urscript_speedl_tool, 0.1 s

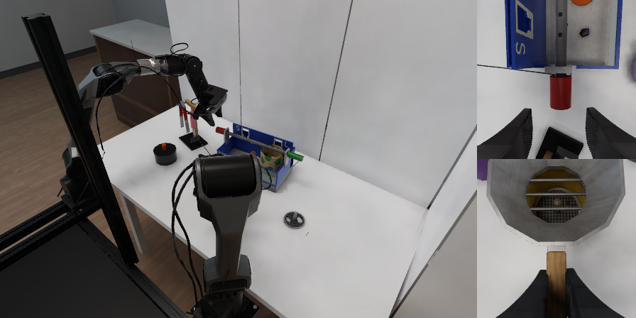R -39 665 624, 6 88 47, 99 0 -13, 15. L -83 580 953, 32 95 4, -50 20 -84, 45. Camera 764, 0 63 78, 100 0 0

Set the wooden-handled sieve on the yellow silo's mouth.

speedl(in_tool([0.000, 0.000, 0.000, 0.00, 0.00, 0.00]), a=5) # right
rq_move(255) # right
speedl(in_tool([0.000, 0.000, 0.000, 0.00, 0.00, 0.00]), a=5) # left
rq_move(138) # left
